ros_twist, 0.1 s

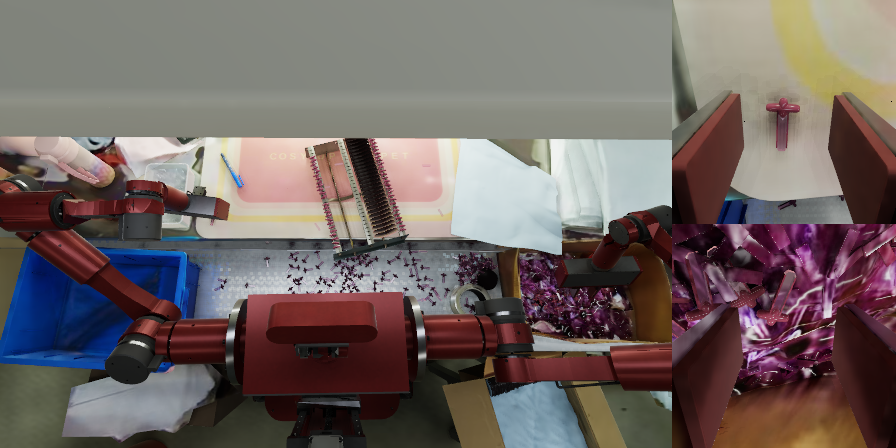R 137 -705 88, -36 -25 -90, 0 -96 27, 37. L 349 311 192, 16 -3 -99, -14 -99 1, 34. Base. Camera 65 -20 1036, 28 0 -96, -2 -100 0

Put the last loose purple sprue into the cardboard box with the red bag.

right_twist: {linear: {x: 0.000, y: 0.000, z: 0.000}, angular: {x: 0.00, y: 0.00, z: 0.00}}
right_gripper: {position: 0.036}
left_twist: {linear: {x: 0.009, y: 0.002, z: -0.056}, angular: {x: 0.00, y: 0.00, z: 0.00}}
left_gripper: {position: 0.032}
cmd_vel: {linear: {x: 0.000, y: 0.000}, angular: {z: 0.00}}
